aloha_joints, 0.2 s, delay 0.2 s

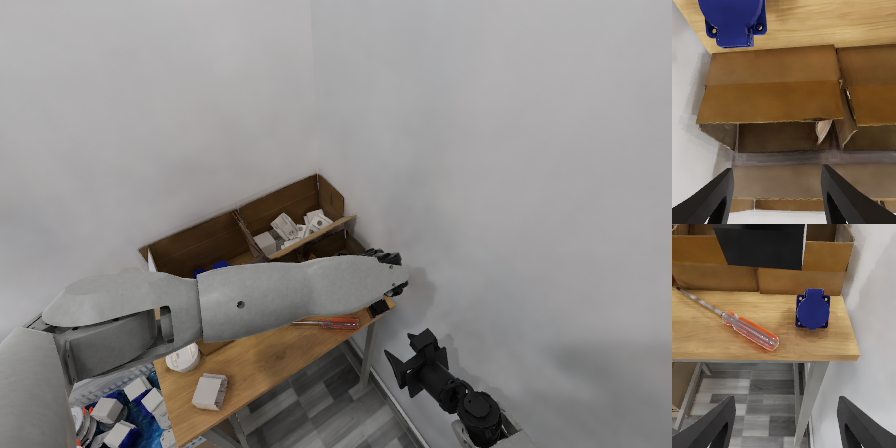R joints 22 -18 17 109 -4 -17 12, 445 -79 107, 76 49 -42, 55 -84 1, 63. L joints 59 26 -92 -90 -67 13 81, 611 25 164, 57 27 -78, -44 90 0, 53. Torso joints -205. Base. Camera 158 58 836, 67 1 -75, 1 -100 0
[1.027, 0.448, -1.604, -1.573, -1.171, 0.229, 1.419, 0.58, 0.385, -0.319, 0.290, 1.905, -0.074, -0.293, 0.212, 0.70, -0.205, 0.000, 0.000, 0.000]

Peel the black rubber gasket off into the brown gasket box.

[1.005, 0.454, -1.595, -1.600, -1.226, 0.235, 1.436, 0.60, 0.385, -0.319, 0.290, 1.905, -0.074, -0.293, 0.212, 0.71, -0.205, 0.000, 0.000, 0.001]
